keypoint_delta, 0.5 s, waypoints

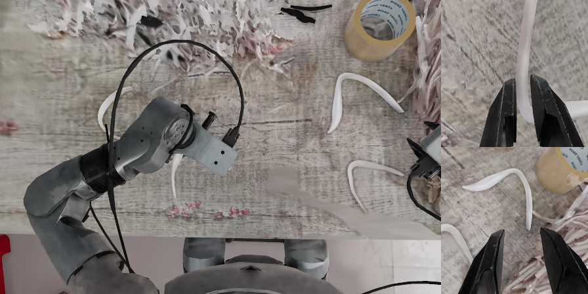R 271 577 90, -32 69 65, 67 -32 67, 30. L -97 636 82, 15 98 -9, -55 1 -84, 10. Camera 704, -9 99 13, 100 9 0

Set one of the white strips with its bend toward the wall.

R428530571553537474498519483 L573507517497500501491501480
